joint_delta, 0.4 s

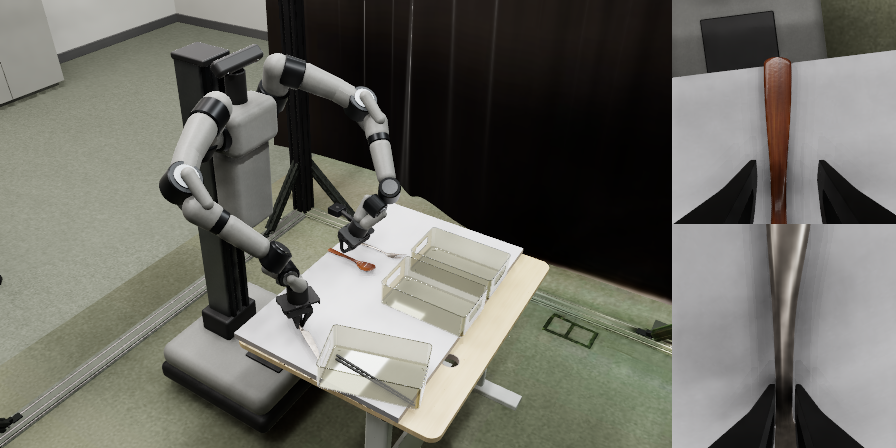R joints -58 60 -81 -93 -39 -24 -48, 364 -258 24, 0 1 -100, 51 86 1, 11. L joints -66 26 -90 -73 -22 -57 -62, 302 82 42, -42 7 -90, 15 99 0, 32. Camera 1153 -1301 1239, -45 69 -56, 84 54 0

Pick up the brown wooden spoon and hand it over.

R480517489467517512483489 L498499501497499505501501
